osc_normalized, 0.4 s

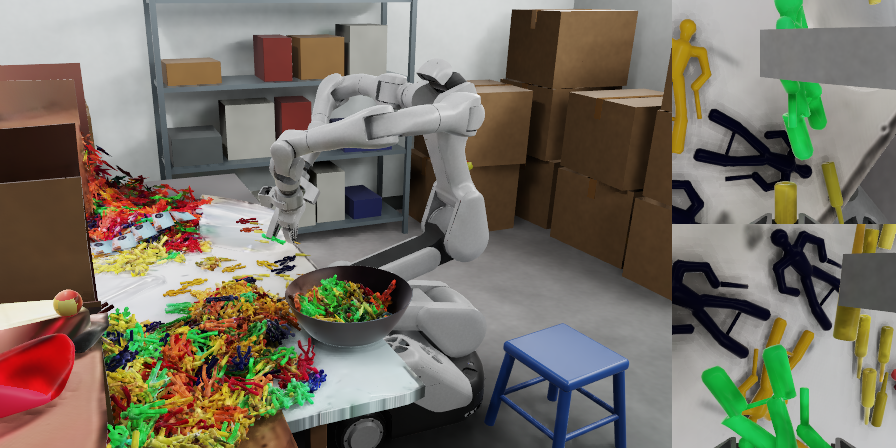R 506 -137 91, 52 34 -78, 36 74 56, 39. L 456 -65 95, -17 -47 -87, -62 -63 47, 7. Camera 975 1743 833, -33 -88 -34, -94 35 0

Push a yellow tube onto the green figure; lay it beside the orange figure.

[-0.012, 0.011, 0.002, 0.054, 0.000, -0.068, 0.48, 0.024, -0.027, -0.010, -0.001, 0.001, 0.001, 0.99]
